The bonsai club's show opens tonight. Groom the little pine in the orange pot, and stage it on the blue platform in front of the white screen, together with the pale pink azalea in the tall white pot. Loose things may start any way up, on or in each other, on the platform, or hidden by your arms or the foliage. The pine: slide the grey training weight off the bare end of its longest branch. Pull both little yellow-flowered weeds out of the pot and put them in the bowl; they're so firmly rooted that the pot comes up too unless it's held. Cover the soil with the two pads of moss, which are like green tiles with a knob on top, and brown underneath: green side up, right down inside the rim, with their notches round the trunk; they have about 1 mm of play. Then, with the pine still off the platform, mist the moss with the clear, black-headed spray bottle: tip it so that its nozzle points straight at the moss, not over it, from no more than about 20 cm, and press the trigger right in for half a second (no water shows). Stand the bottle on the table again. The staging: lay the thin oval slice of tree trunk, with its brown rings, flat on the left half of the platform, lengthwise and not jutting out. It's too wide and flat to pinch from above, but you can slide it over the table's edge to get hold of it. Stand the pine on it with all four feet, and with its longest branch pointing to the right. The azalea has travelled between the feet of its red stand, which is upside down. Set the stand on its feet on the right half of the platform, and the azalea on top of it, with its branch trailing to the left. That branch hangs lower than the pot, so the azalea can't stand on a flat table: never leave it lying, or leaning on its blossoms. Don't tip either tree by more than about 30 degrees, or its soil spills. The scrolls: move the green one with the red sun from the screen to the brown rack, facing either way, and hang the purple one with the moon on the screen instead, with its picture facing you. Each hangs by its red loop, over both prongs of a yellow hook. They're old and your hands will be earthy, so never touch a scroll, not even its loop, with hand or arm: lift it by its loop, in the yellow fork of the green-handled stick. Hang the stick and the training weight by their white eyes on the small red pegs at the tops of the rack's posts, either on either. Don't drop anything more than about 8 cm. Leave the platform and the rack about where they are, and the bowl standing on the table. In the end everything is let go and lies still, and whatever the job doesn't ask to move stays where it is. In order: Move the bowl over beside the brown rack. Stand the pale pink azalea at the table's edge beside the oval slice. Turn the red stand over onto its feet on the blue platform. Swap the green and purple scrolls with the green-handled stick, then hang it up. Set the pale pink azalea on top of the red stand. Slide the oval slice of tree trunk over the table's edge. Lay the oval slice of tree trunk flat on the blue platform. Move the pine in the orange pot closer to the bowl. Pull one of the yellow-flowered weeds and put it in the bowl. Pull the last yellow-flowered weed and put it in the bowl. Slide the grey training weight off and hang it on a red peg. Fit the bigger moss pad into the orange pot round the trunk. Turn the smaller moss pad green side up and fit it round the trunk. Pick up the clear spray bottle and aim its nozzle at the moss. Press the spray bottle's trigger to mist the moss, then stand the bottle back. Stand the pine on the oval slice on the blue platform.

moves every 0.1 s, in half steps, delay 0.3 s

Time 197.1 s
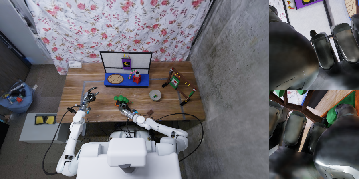C561 R476832391497539592599511499024e590778301 L421781399587477544471547583073e389775252

R500476500513498480490
R498476499515496481490
R498476499514496483490
R497476498514496483490
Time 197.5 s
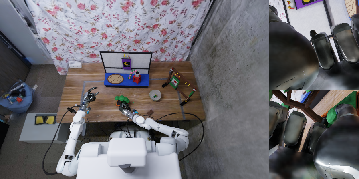C561 R478830391501535594600500499024e591777302 L421781399587477544471547583073e389775252

R492478497508496491490
R488482500
R487484501
R487484501
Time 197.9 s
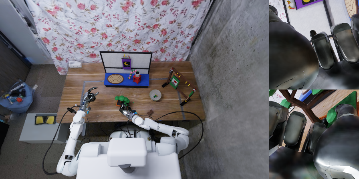C561 R480829391505527596599485499024e591776304 L421781399587477544471547583073e389775252

R487484501
R487484501
R490486501
R493490500
R496494499
R497496501
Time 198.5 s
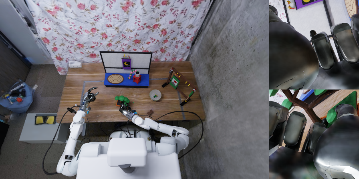C561 R480828391504527596599485500024e592775304 L421781399587477544471547583073e389775252

hold
hold
hold
hold
